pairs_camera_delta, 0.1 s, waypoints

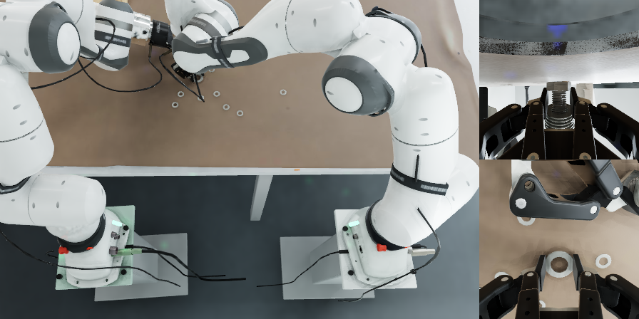R -132 -260 1149, -1 37 93, 83 -52 21, 35. L -119 -361 1184, 91 13 38, -1 -94 34, 31. Camera 985, 2 -37 -93

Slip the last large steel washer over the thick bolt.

R: position x=+0 y=-19 z=-51 rotation rx=-0.5 ry=-0.3 rz=-0.1 grip=-34 | L: position x=-5 y=+5 z=+6 rotation rx=-1.8 ry=-1.4 rz=+1.8 grip=-31
